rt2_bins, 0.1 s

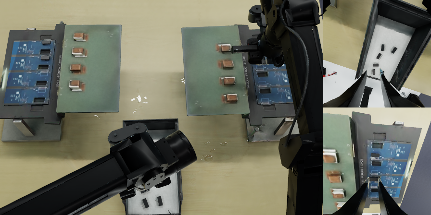R 478 -268 152, 17 -2 -99, 0 -100 2, 19. L 197 22 139, 15 8 -99, 31 -95 -3, 30. Camera 2 -23 958, 41 0 -91, -2 -100 -1

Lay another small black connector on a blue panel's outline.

0 128 128 127 128 128 128 237 128 128 122 128 128 129 167
